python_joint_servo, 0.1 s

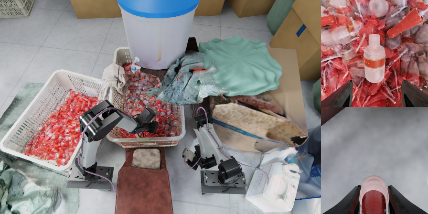R joints 22 185 36 80 -18 -34, 160 -204 75, 22 42 -88, 86 -51 -3, 28. L joints -45 117 48 12 -2 -27, 296 36 316, 40 -36 -84, -34 -91 22, 52. Camera -164 -1 1324, 50 0 -86, 3 -100 2
right.servo_j([0.380, 3.223, 0.636, 1.402, -0.314, -0.593])
right.gripper.move(0.028)
left.servo_j([-0.788, 2.045, 0.838, 0.202, -0.030, -0.477])
left.gripper.move(0.052)

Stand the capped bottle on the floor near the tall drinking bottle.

right.servo_j([0.377, 3.235, 0.638, 1.417, -0.287, -0.578])
right.gripper.move(0.000)
left.servo_j([-0.787, 2.046, 0.838, 0.196, -0.027, -0.477])
